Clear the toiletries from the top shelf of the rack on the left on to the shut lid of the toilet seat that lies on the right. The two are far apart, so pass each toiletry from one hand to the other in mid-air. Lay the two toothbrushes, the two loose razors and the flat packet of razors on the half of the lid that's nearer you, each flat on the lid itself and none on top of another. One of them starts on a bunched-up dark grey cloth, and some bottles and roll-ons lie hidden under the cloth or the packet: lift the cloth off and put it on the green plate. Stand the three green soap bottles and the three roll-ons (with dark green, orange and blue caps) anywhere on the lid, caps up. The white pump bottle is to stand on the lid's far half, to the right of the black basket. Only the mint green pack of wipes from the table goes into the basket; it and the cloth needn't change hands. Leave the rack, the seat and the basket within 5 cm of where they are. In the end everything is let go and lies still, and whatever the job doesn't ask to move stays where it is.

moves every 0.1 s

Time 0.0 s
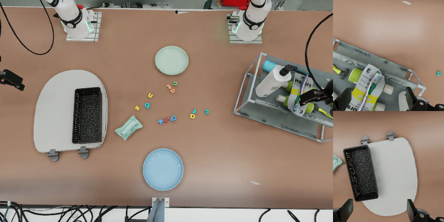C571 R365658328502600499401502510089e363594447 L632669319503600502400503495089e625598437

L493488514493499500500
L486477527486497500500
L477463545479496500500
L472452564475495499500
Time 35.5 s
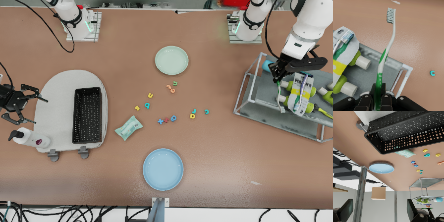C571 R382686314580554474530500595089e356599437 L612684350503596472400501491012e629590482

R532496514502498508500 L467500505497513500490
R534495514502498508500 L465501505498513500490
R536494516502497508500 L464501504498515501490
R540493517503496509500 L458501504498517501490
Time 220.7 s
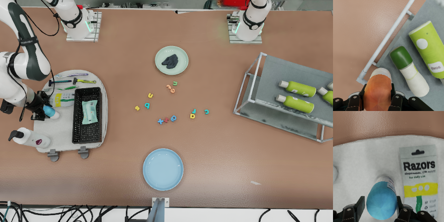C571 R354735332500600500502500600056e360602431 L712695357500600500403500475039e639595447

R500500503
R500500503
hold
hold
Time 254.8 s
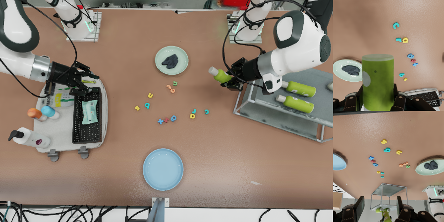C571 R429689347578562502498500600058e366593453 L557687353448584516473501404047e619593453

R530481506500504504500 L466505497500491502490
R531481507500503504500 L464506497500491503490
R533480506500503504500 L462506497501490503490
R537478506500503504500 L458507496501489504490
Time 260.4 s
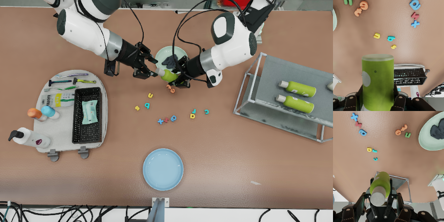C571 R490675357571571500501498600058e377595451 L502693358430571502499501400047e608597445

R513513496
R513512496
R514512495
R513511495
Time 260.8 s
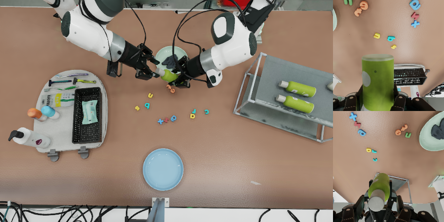C571 R492678357571571500501499600058e378595449 L502693358430571502499501400047e608597445

R512509495
R510507495
R508506495
R507505495
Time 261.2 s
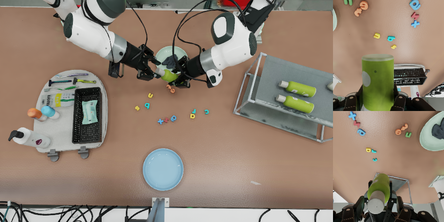C571 R493679357571571500501498600058e378596448 L502693358430571502499501400047e608597445

R507505495499500499460
R506504496499500499460
R504504496499499499460
R502502497499499499460
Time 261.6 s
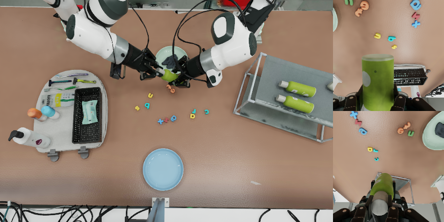C571 R494679356571570499502499600028e379596447 L503693358430571502498501400047e608597445

R501501501500499499472
R500501502500499500472
R499501502500499500472 L498499500
R499501502 L498499500
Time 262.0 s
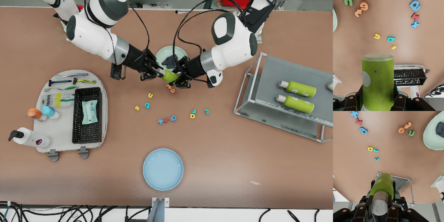C571 R495680355571570499502500600028e379597446 L503693358430571502499501400047e608597445

R499501502 L498499500
R499501502 L498499500
R499500502 L498499500
R499500502 L498499500
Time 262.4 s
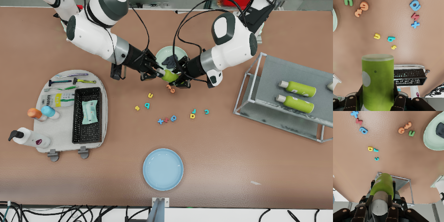C571 R494680356571570499501500600028e379597446 L503693358430571502499501400047e608597445

R499500502 L498499500
R499500502 L498499500
R500500502 L498499500
L498499500
L499499500
L499499499
L499499499
L499499499
L499499499
L499499499
L499499499
L499499499
L499499499500500501523
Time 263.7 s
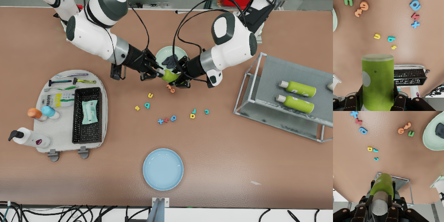C571 R494680356571570500501500600028e379597446 L503693358430571502499501400047e608597445

L499499500500500501523
L499499500500500501523
L500500500500500501517
R500495496 L505506499
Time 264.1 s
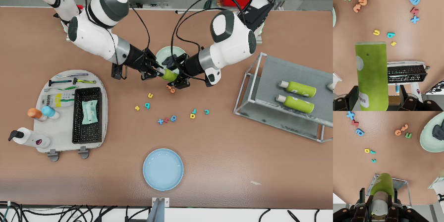C571 R494682358570571501500498600028e379597446 L501690358429570501498500400070e608597446

R499492493 L507510499
R499492493 L507510499
R499492493 L506509500
R499494495 L504507500
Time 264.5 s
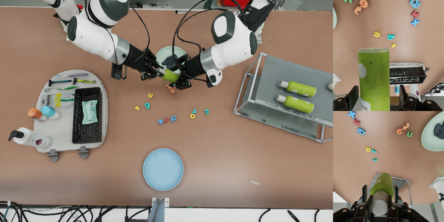C571 R495680357571570500500499600028e379597446 L502692358429571501499501400070e608597446

R499496497 L502504500
R499498499
hold
R490505501 L510491499500501499500
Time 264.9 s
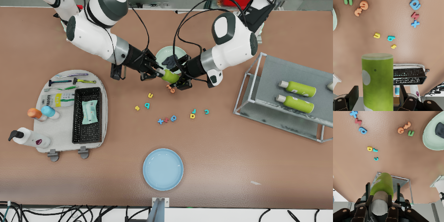C571 R494680356571570500501499600028e379597446 L503693358429571501499501400070e609596446

R480511502 L523483499
R476514502 L528479499
R467515502500498502490 L539479502500504497500
R462514502500497504490 L547484505499506495500
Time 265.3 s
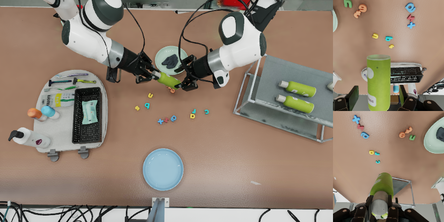C571 R489683354572570499502499600028e378596446 L509689355429570502498501400070e611595447

R459512502500496505490 L555491508499507492500
R466508503500496504490 L546495509500506492500
R465507502500495506490 L547498509500506492500
R464506501500495507490 L548499509499507491500
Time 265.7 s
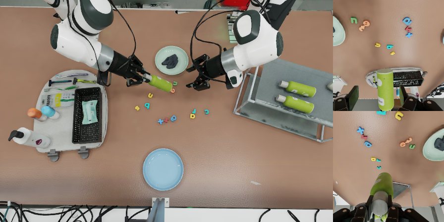C571 R480684352570571500500499600028e376595448 L521687355432573505494501400070e614594451

R459507500500494509490 L553500509499507491500
R464507500499494509490 L546500508499506492500
R462507500499493509490 L548499509499506492500
R461508499499493509490 L550499509499507491500
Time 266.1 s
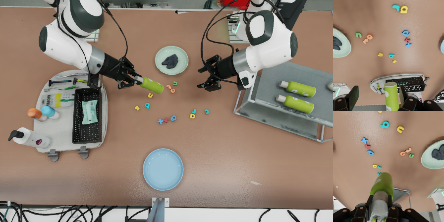C571 R471685349567574502497499600028e374595448 L534688355436576507489500401070e616593453

R458508497500493510490 L554499509499507490500
R464507498500494509490 L546499508500506491500
R464506496500494509490 L547499508500506491500
R463506496499493509490 L549500509499507491500
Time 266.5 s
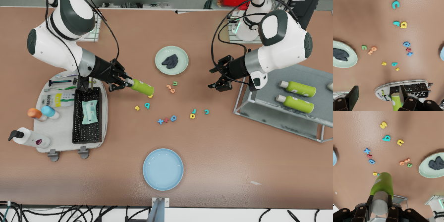C571 R461686347562578504494499600028e373595448 L546688355440580510484500401070e618592455

R459506494499492510490 L554500508499507490500
R465505496499493509490 L547499508499506492500
R464505495500493509490 L548498508499506491500
R462506495500493510490 L550499508499506491500
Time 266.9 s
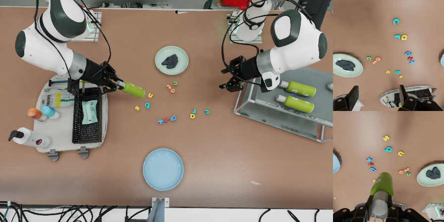C571 R452686345558581506490500599028e371595448 L558689354445582512479500402070e620592456

R459507493500493511490 L555499508499507490500
R465507494500494509490 L547498508499506491500
R464507493500494509490 L548498507499506491500
R462508493500493509490 L549498507499506491500
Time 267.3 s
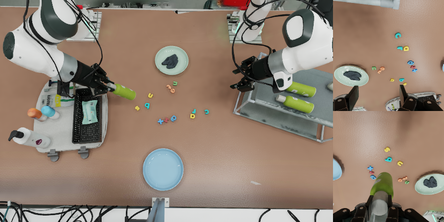C571 R443686342553585507487500599028e370595447 L570689354450585513474499404070e621592457

R458509491499492510490 L554498507499507490500
R465508492500493509490 L546497506499505491500
R464509491500494509490 L548496506499505491500
R463510491500493510490 L550496505499506491500
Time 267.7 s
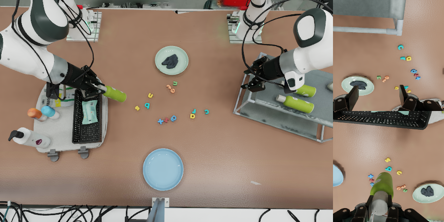C571 R433686340548587507483501599028e369595447 L582690355455588514469499405070e623591457

R459511489500493510490 L555496505499507490500
R465511490500494509490 L547496505499506492500
R464511489501494509490 L548495504499506491500
R462512488501493510490 L549495504499506491500
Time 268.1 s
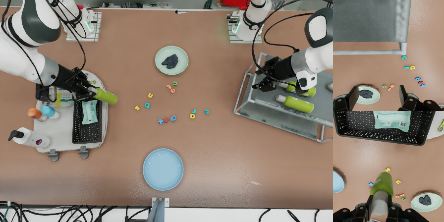C571 R424686338543590507480502598028e368595446 L595690355460590514464499407070e624591458

R459513487501492510490 L554495504498507490500
R465513488501493509490 L546494503499505491500
R463513487500493509490 L548494504499505491500
R461513487500493510490 L550494504499506491500
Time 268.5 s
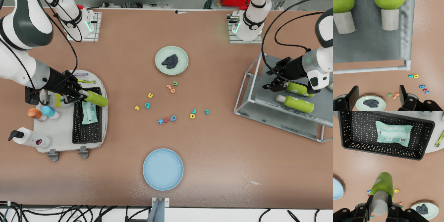C571 R415687335538592508476502597028e367595445 L607691354465593514460498409070e625591458

R458512486500493510490 L555494504499507490500
R464511489501494509490 L547494504499505492500
R463512488501494509490 L548494503499505492500
R461514488501493510490 L550494503499506491500
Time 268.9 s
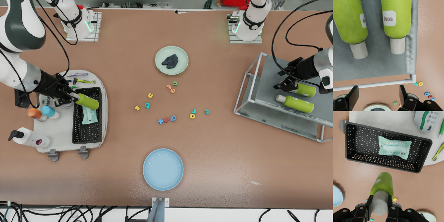C571 R406687332533594507472502596028e366596443 L619691354469594513455498411070e627591458

R457515486500493511490 L555495503499507490500
R463514488501494510490 L546494503499505491500
R462514488501494509490 L548494503499505491500
R461515488501493510490 L550495503499506491500
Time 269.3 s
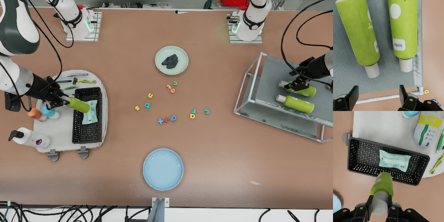C571 R397689329527596506469503595028e365597441 L631691354475596512450497413070e628591458

R457516487500493511490 L555495502499506490500
R463515489501494510490 L547495501499505491500
R462517488500494509490 L549496500499505491500
R461518487500493510490 L551497498498506491500
